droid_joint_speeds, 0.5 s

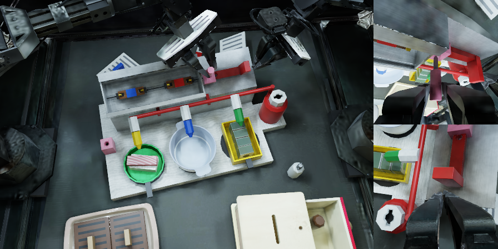R joints -52 -11 35 46 60 -93, 165 -168 165, -22 60 -77, 94 34 -1, 0. L joints 26 22 -17 -26 68 -95, 135 -44 200, -26 -44 -86, 61 -77 21, 16. Camera -283 18 805, 42 0 -91, -5 -100 -2

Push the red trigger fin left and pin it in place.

[0.13, 0.06, -0.05, 0.03, -0.08, 0.05, 1.00, -0.01, 0.00, -0.01, 0.00, 0.00, 0.00, 1.00]
